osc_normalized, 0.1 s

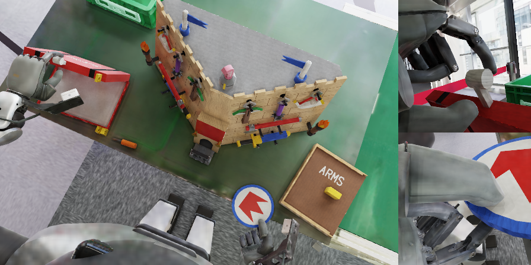R 209 -218 3, 69 72 2, 2 1 -100, 16, tips 97 104 120, 79 144 118, 44 105 59, 26 112 67, 5 111 69. L 396 462 206, 65 1 -76, -76 -4 -65, 37, tips 47 -97 137, 37 -164 131, 12 -108 69, -7 -113 76, -29 -111 74. Camera 183 -33 974, 22 9 -97, 36 -93 0

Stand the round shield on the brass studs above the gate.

[-0.006, 0.003, 0.000, -0.005, 0.006, -0.125, 0.56, 0.000, 0.000, 0.000, 0.000, 0.000, 0.000, 0.000, 0.000, 0.000, 0.000, 0.000, 0.000, 0.000, 0.000, 0.000, -0.082, -0.007, -0.057, -0.016, -0.056, 0.018, 0.24, 0.000, 0.000, 0.000, 0.000, 0.000, 0.000, 0.000, 0.000, 0.000, 0.000, 0.000, 0.000, 0.000, 0.000, 0.000]
